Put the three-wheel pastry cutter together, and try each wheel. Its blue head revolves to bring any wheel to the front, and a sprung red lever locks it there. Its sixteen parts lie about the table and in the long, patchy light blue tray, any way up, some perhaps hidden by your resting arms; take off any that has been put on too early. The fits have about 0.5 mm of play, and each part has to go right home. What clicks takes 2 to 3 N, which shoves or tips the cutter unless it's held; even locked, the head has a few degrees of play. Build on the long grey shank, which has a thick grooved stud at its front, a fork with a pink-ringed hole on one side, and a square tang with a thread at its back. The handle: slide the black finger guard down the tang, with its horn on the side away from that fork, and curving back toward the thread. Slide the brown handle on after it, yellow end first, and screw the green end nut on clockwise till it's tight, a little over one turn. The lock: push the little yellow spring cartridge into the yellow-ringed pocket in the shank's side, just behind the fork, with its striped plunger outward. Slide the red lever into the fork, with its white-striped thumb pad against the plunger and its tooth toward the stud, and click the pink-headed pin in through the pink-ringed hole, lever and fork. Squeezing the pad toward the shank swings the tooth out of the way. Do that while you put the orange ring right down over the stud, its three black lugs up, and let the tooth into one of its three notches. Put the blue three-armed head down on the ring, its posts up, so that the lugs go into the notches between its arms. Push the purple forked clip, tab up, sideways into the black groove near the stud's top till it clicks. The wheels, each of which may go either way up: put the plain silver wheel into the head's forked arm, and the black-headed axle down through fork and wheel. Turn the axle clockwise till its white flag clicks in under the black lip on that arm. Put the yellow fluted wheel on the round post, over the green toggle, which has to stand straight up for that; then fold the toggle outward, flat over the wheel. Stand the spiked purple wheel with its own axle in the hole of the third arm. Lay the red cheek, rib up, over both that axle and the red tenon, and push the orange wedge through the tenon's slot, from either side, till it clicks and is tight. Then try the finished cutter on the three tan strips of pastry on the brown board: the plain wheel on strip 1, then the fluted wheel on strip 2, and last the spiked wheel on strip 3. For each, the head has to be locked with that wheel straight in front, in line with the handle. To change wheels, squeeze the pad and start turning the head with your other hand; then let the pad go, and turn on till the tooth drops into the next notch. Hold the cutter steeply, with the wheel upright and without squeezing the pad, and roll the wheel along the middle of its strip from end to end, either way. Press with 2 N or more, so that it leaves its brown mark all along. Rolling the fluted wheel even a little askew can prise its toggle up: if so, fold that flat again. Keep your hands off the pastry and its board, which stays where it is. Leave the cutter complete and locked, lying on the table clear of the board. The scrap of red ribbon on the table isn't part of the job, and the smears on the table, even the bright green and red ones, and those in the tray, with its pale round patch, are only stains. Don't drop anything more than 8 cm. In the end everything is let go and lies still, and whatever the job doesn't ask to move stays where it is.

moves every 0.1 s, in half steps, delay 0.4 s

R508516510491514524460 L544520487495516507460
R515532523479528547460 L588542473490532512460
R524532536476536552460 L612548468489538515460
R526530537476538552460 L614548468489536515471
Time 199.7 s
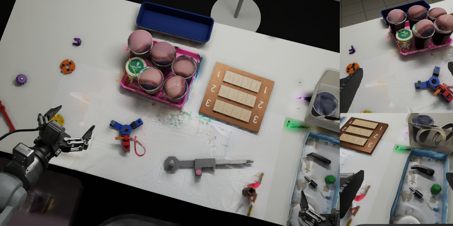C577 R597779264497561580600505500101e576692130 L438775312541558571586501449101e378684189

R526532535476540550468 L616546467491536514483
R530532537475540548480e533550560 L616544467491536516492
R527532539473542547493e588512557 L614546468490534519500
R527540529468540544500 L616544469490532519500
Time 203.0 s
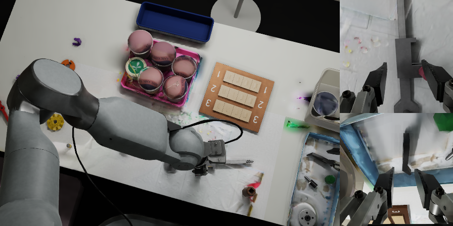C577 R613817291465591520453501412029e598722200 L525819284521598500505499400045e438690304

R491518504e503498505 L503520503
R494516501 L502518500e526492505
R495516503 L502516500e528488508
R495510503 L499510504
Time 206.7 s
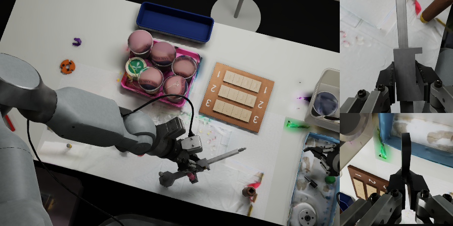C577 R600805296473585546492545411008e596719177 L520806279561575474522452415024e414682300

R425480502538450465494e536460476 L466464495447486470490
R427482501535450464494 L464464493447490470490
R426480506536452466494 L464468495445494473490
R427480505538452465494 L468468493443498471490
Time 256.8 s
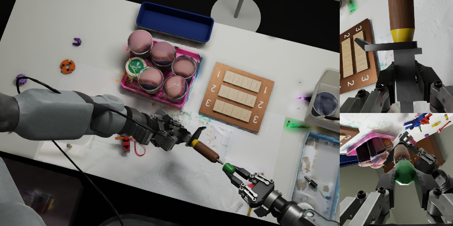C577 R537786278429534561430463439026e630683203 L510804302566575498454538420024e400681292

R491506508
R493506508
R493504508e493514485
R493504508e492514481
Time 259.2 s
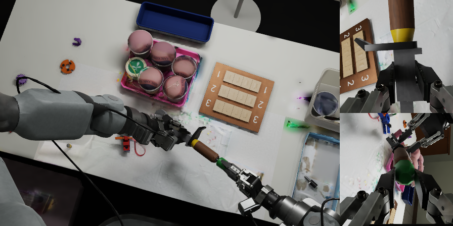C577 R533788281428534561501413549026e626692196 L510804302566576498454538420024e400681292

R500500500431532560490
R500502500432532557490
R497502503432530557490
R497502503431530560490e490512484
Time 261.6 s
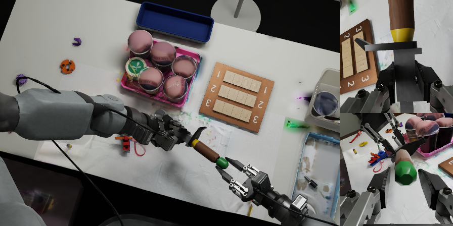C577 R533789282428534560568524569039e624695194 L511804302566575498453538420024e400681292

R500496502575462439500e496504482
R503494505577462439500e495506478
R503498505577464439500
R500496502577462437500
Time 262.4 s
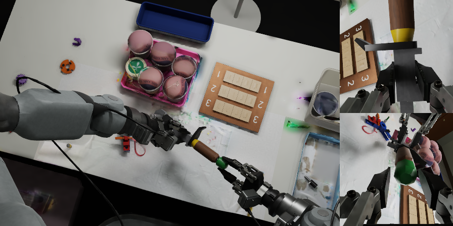C577 R533790282428538558506420559039e624694192 L510804302566575498454538420024e400681292

R500498500575462439500e500500492
R500498502575464439500
R502500500575464437500
R500500500575464437500
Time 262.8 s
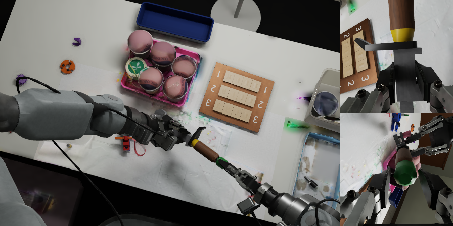C577 R533789282428538559455411503039e625693192 L510804302566575498454538420024e400681292

R500498500575462439500
R500498500542478467461
R503500503509496492461
R504502501500502498472
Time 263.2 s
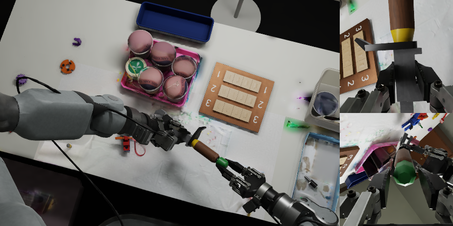C577 R533789282429537560429463440039e625692192 L510804302566575498454538420024e400681292

R502502500500500500476
R502502500500500500476
R502502500500500500476
hold
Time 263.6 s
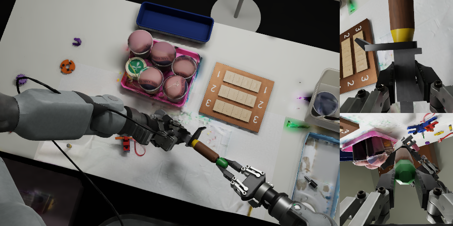C577 R533789282429537560430477432026e626692192 L510804302566575498453538420024e400681292

hold
hold
hold
hold
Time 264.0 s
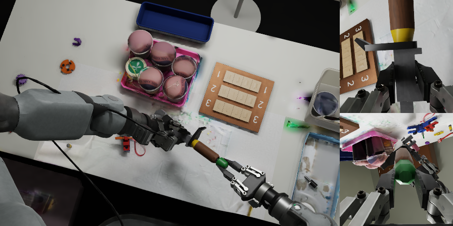C577 R533789282429536560430477432026e625692192 L510804302566575498453538420024e400681292

R502502502469516525490
R502502502439532550490
R500502502430536558490
R500502500430536558490
R500502502430534558490
R498502502430534558490
R498502502430536558490e488514482
R498502500430536558490e488516480
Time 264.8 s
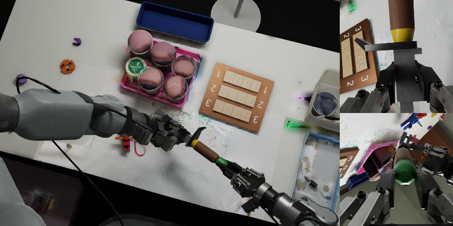C577 R533789282429537560442421480026e625693192 L510804302566575498453538420024e400681292

R498500500430536558490
R498500500430536558490
R498500500430536558490
R495500503432536557490
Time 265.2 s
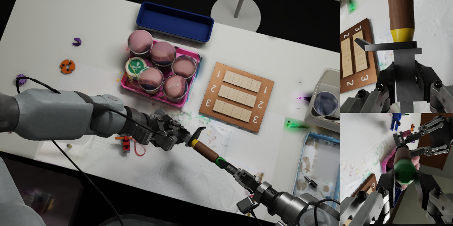C577 R532789283429538559476408530026e624695190 L510804302565576498453538420024e400681292

R493502504433534559490
R493500504431534560490
R494500501430534558490 L503500497
R496498501432534557490e488512484 L503498495
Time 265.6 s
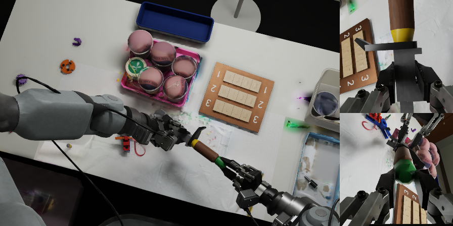C577 R532790283429538559526436572026e622697189 L510804302566576498454538420024e400681292

R500500500500500500490 L503498495
R500500500500500500490 L503498495
R500498500488506511490 L505498497
R500500500491504506490 L503498495
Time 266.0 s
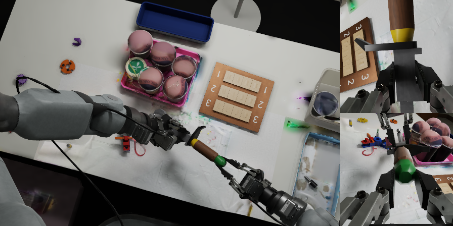C577 R532790283427537558561496579026e621698188 L510804303565576498454538420024e400681292

R500500500500500500515 L503498495
R500500500500500500515 L503498495
R500500500500500500514 L503500495
R498498500500500500505
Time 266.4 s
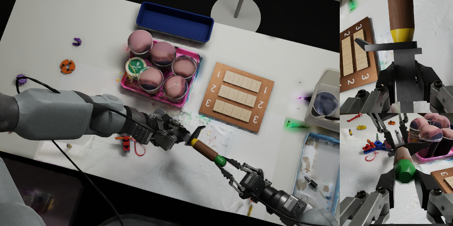C577 R532790283428537558561496579026e620699187 L510804303565576498454538420024e400681292

hold
L497502503
L497502503
hold
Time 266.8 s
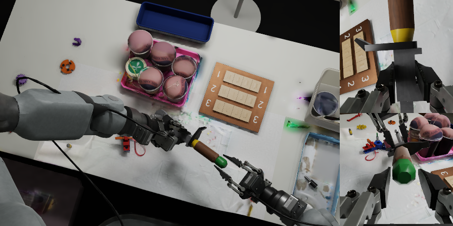C577 R532790283428537558561496579040e620699187 L511804302566575498454538420024e400681292

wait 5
R500500498
R498498498500502500500
R498498498
R495498497
R500500498500500500461
R500500498500500500461
R500500498500500500472
R500500500500500500476
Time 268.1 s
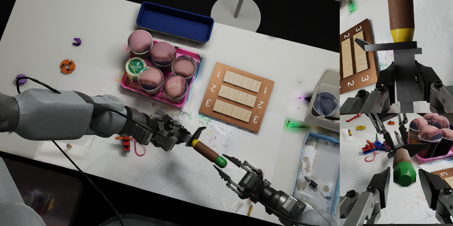C577 R531789283428537559562496578040e620699187 L510804302566575498453538420024e400681292

R500502500500500500476
R500502500500500500476
hold
hold
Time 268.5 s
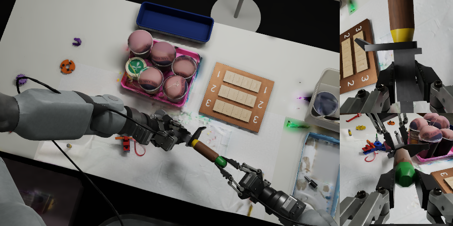C577 R531789283428537559562496578026e620699187 L510804302566575498453538420024e400681292

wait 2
R500500500481510514490
R500500500463520530490
R500500498458522535490
R500500500500500500490
R500500500500500500490
R500500500491504508490
R500500500493504506490
hold
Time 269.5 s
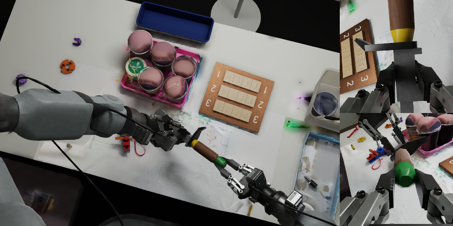C577 R531790283428537559568517572026e620699186 L510804302566576498453538420024e400681292

hold
R500498500500500500515
R500498500500500500515
R500500500500500500513
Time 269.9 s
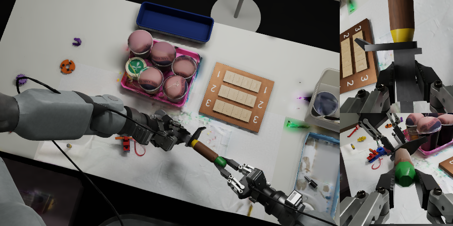C577 R531790283428537559568522570026e620699186 L510804302565576498453538420024e400681292

R500500500500500500505
hold
hold
hold
hold
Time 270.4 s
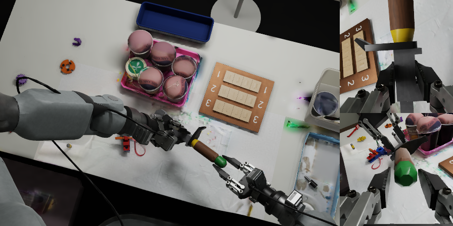C577 R531790283428537559568522570039e620699186 L510804302566575498454538420024e399681292

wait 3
L502486500
L502472500
L502476500
L502490500
hold
hold
Le514482519
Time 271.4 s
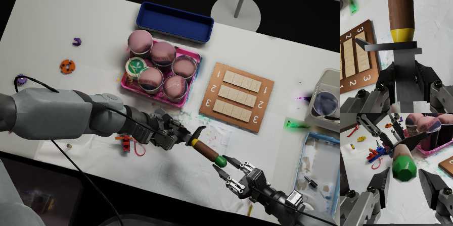C577 R531790283428537559568522570040e620699186 L511800303566575498454538420024e399679292

Le530464537
Le543456546
Le546456545
L497502497e550458543
L497502497e551460538
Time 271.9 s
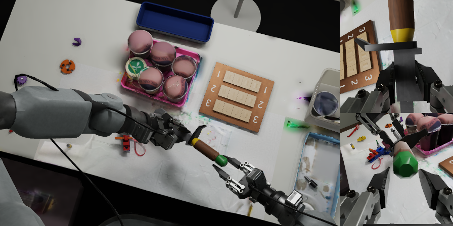C577 R531790283428537559568522570040e620699186 L511800303566575498454538420024e401676295

L497502497e555462535
L495502497e556466533
L495502497
L495502497
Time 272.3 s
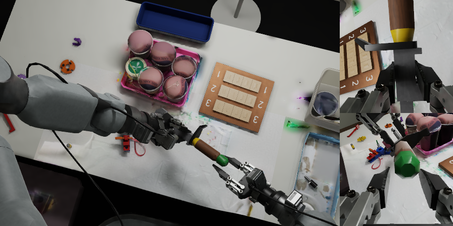C577 R531790283428537559568522570040e620699186 L511800303566575498454538420024e411668303

hold
hold
hold
hold
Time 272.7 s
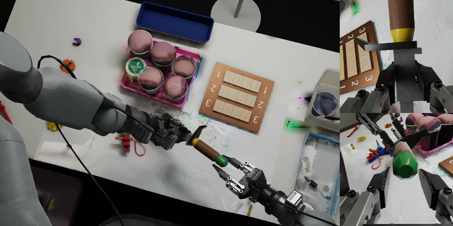C577 R531790283428537559568522570040e620699186 L510801302565576498454538420024e418664308

hold
R519490484 L532524485492490520490
R536480468 L563548470486480540490
R551478461 L596548453482480543490
R543476460500498498500 L594550460484476542490
R556488464496496493500 L588550471488476541490
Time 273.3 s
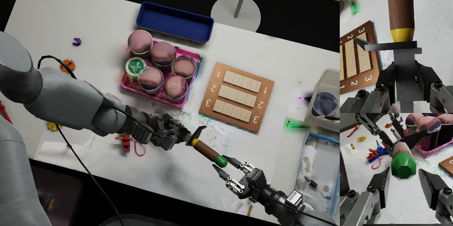C577 R535789282429538559569521569040e622696185 L512805301557582499455530416024e426666309

R555484470498492492500 L581556477490476541475
R582500481497494486500 L552558485495484524475
R595506484497494484500 L529560492498492509476
R558504494498496492500e506482489 L497544503499496506490
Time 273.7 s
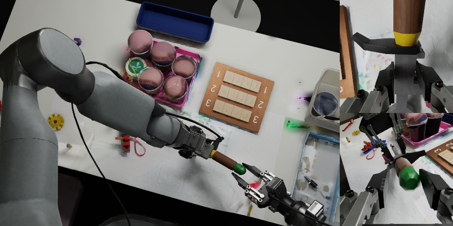C577 R545787275430541558569520569042e626687183 L527814293532595497463509408025e443672311

R521500502e498500488 L494520501
L494506501e491508498
L494504501e489508498
L494502501
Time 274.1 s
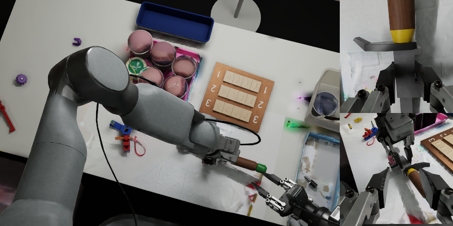C577 R560787272431548555568516571041e629680181 L535823291522598496469503405024e458681308

L494502501
L494504501
L494504499
L494502499
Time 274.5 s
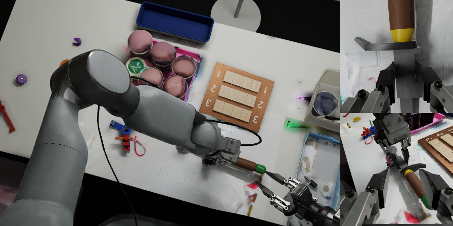C577 R560787272431548555568516571041e629680181 L535823291521598496469503405024e458683307

L494502499
L494502499
L496502501
L496502501
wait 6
L498506500
L498510500
L498512500
L500512498
L502510498
L502510498
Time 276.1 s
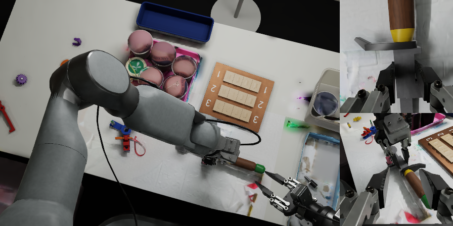C577 R560787272431548554568516572041e629680181 L534824291521598496469503405024e457683307

L500512498e492516493
L500500500
L500500500
L500498500
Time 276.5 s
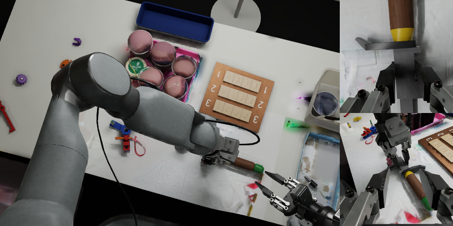C577 R560787272431548554568516572041e629680181 L534826291521598496469503405024e457685306

hold
L500500500500502500514
L500500500500502500510
L500500500500500500508
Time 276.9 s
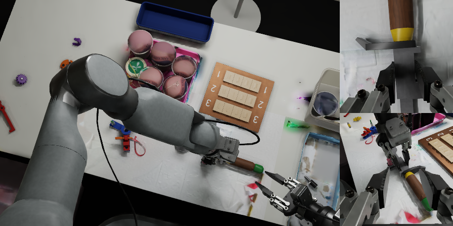C577 R560787272431548554568516572041e629680181 L534826291521598496469503405024e457686306

hold
hold
hold
hold
hold
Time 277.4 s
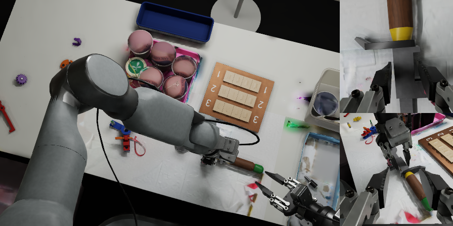C577 R560787272431548554568516572041e629680180 L534826291521598496469502405033e454684307

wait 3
R499510506484522510507 L492460500
R498520511467542519507 L482420502
R487522507460548525506 L468396503504478491500
R487520507460548525500 L455392499508458482500
R488518509461546527500 L424408479506450478500e356468494
R488518511461546527500 L413422474506448478500e365470480
R491518514461548527500 L382450476505452483500
R488518513461546529500 L368468475503452483500
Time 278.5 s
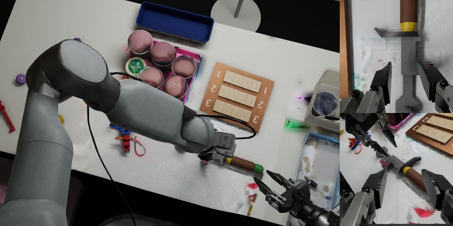C577 R560793274445555562583546533048e628681179 L526807294528596506490510401033e437677308

R488518513461546529500e483526485 L360484477503452485500
R491520514463546526500e480530484 L364492478503454485500
R489516515463548526500 L363498480505452485500
R491518514460548525500 L359502483505450485500
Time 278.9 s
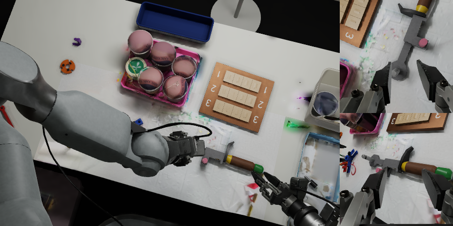C577 R559797276454563563577564493048e626684177 L506797294535591522523514404033e412673302

R491516514460546523500 L359506479505452487500
R491516516460546523500 L357506483508450488500
R494514522459548521500 L359510483511450485500
R494514522459548517500 L357514483514450487500
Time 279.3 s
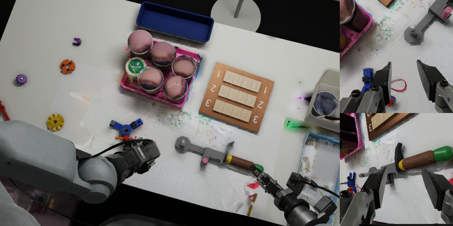C577 R559802278463573557554567450048e622691176 L480795292536585539556513418033e389672286

R494512522458546515500 L353526482516448488500
R494512522458548513500e452568526 L358530485517448486500
R501514524457548509500e445572538 L376552485522448487500
R496516521455550508500 L394564490528446486500
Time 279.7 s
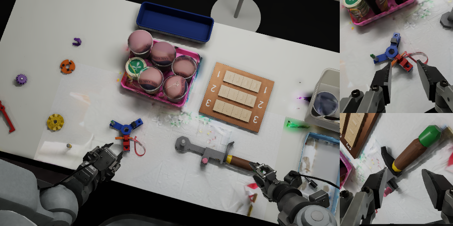C577 R557807279469584544522551417048e617700178 L453795291528576558583511445033e378673272

R501516522454550506500 L417588487531442483500e479624218
R499516523454548504500 L401600496539428482500e533644105
R502510518474528501500e461538547 L392584494534436487500e541616152
R501502512494508501500e478518513 L357570483524440499500e537580200
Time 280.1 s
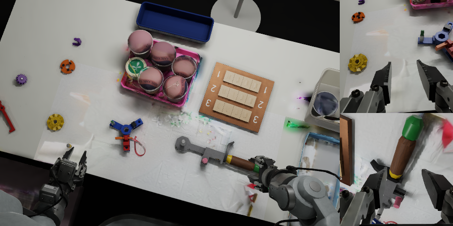C577 R556811281474594523487521403048e608712185 L432803290512564575597507478033e377683261

R502502498 L322558468514448509500e526540257
L328544459507460515500e518512324
L374526463501476514500e509496400
L447508483499492506500
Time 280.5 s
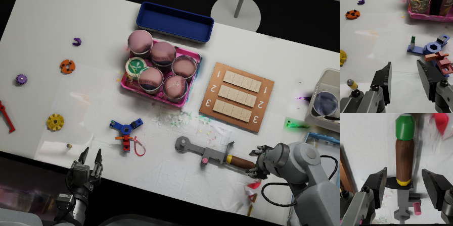C577 R556813285476597510466501406048e601720194 L439811294507552585600493496033e379699232

hold
hold
hold
hold
